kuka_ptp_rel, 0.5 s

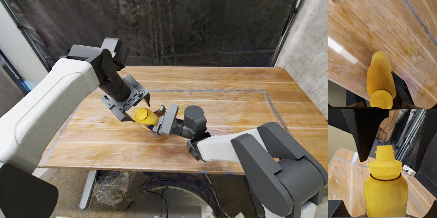R joints 27 120 62 56 -43 -27, 437 86 127, 34 94 -2, 85 -30 44, 43. L joints -14 106 111 -69 3 -58, 395 101 224, 41 -16 -90, 60 -70 40, 66. Camera 30 11 622, 69 3 -72, 2 -100 -1

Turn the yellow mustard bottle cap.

R: PTP_REL {A1 0.00, A2 0.15, A3 0.19, A4 0.12, A5 0.00, A6 0.00}
R: GRIP(20.0)
L: PTP_REL {A1 -0.20, A2 0.10, A3 0.26, A4 -0.19, A5 -0.09, A6 -0.18}
L: GRIP(66.7)
